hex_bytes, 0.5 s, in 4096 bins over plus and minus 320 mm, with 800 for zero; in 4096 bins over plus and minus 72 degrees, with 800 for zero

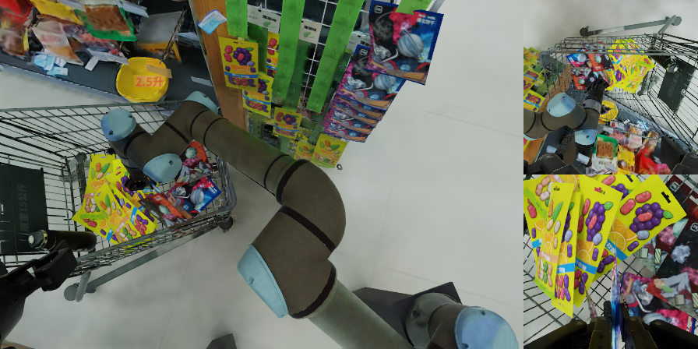R -328 1075 250, -3 98 -21, 62 18 76, 11. L -324 545 18, -14 87 47, -95 2 -31, 88. Camera 1717, 0 97 25, 100 0 0

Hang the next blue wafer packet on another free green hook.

80287B7807FE8738BEE21800800800800800800000
